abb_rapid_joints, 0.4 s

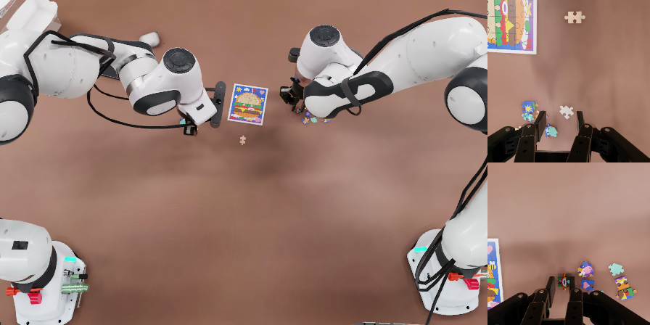R joints 13 30 23 -122 -15 151 55, 452 -169 23, 0 6 -100, -14 -99 -6, 24. L joints -9 29 -36 -126 32 146 31, 398 139 44, 2 -1 -100, -99 14 -2, 42. Camera -187 17 1302, 34 -1 -94, -3 -100 0
T_ROB_R: MoveAbsJ [12.7,29.8,22.9,-122.2,-15.0,150.7,55.0], vmax, fine, tool0;
T_ROB_R: g_MoveTo 23.7;
T_ROB_L: MoveAbsJ [-8.9,28.9,-35.6,-125.5,31.9,146.4,31.2], vmax, fine, tool0;
T_ROB_L: g_MoveTo 41.7;

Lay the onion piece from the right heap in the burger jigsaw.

T_ROB_R: MoveAbsJ [12.7,29.6,22.7,-122.7,-15.1,151.0,55.1], vmax, fine, tool0;
T_ROB_R: g_MoveTo 23.9;
T_ROB_L: MoveAbsJ [4.2,33.8,-46.4,-124.7,31.7,143.4,76.4], vmax, fine, tool0;
T_ROB_L: g_MoveTo 32.9;
